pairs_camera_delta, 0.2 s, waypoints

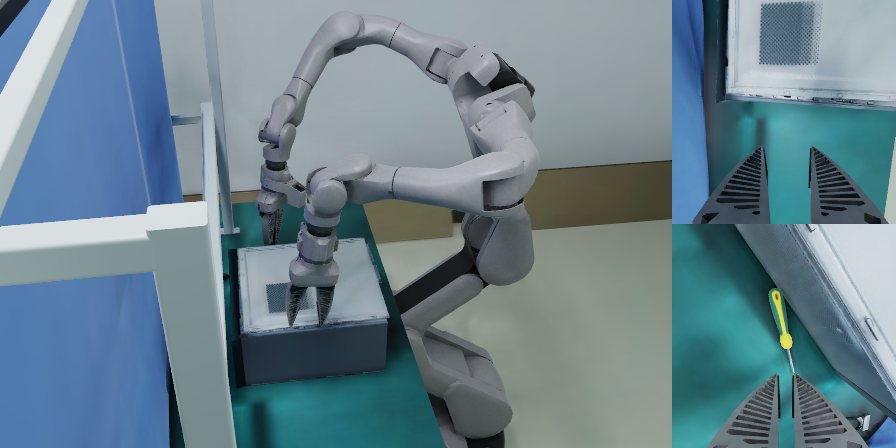R -186 52 2051, -10 87 48, -45 39 -80, 17. L -66 210 1570, -14 84 53, 97 1 24, 58. Camera 1314, 0 -83 -56

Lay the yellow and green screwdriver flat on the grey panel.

R: position x=+0 y=+43 z=+15 rotation rx=-1.6 ry=-7.3 rz=-3.3 grip=+1 | L: position x=-2 y=-1 z=-4 rotation rx=+0.0 ry=-0.3 rz=+0.4 grip=+3
